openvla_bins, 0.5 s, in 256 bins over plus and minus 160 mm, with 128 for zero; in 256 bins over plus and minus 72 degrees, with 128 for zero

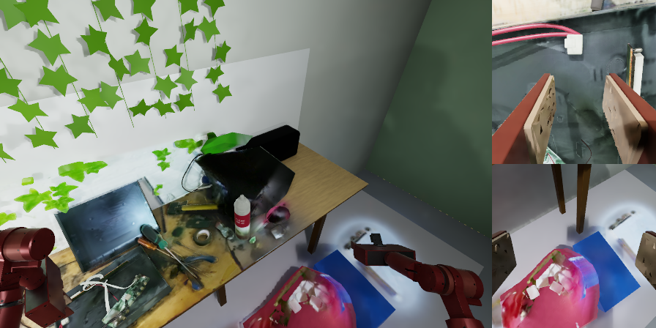R 408 279 800, 0 9 100, 100 1 0, 74. L -475 378 618, 1 79 61, -60 -49 63, 28. Base. Camera 739, 0 -79 -61

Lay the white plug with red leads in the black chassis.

128 128 128 128 128 128 255 125 140 130 128 128 129 96 128 128 128
